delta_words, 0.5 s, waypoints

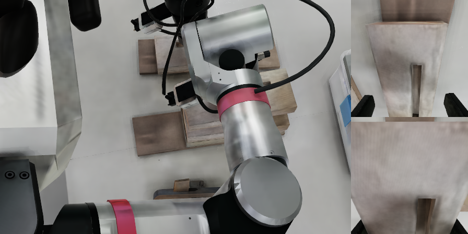R 115 856 386, 18 98 6, -18 -2 98, 81. L 42 918 552, 14 98 -13, -10 14 98, 85. Camera 988, 0 93 38, 100 0 0

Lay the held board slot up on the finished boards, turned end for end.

R right 1 down 33 near 2 tipnear 1 cw 3 close 13 L right 0 tipaway 0 open 1
